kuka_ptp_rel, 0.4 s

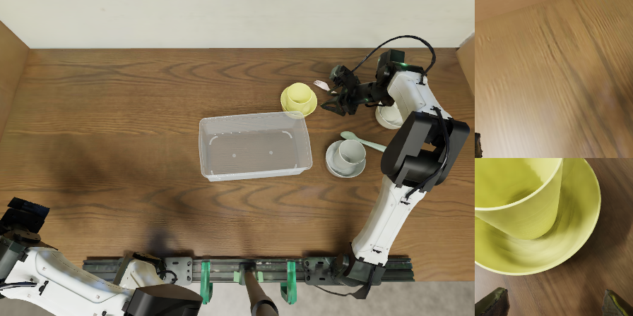R joints -14 137 112 -56 -43 -72, 506 -258 72, 26 64 -72, 89 -46 -8, 52. L joints 69 55 45 -35 0 1, 100 523 201, 23 66 -71, 94 -34 -1, 92. Camera 63 32 788, 32 0 -95, 0 -100 0

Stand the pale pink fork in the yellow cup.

R: PTP_REL {A1 -1.87, A2 1.94, A3 3.41, A4 -0.49, A5 7.33, A6 2.15}
R: GRIP(52.0)
L: GRIP(92.7)
